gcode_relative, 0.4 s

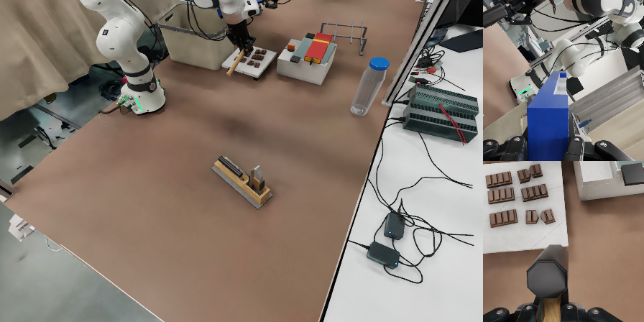R 356 -243 227, 2 32 -95, 100 -8 -1, 19. L 253 101 288, -42 -91 1, -47 23 86, 33. Camera 862 -1147 851, -31 50 -81, 88 48 -3

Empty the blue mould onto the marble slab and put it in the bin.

T1 G91 G1 X0.0 Y0.0 Z0.0 A0.0 B0.0 C0.0 S0.4
T2 G91 G1 X-30.5 Y-16.6 Z19.0 A-1.8 B-11.5 C-11.0 S0.5
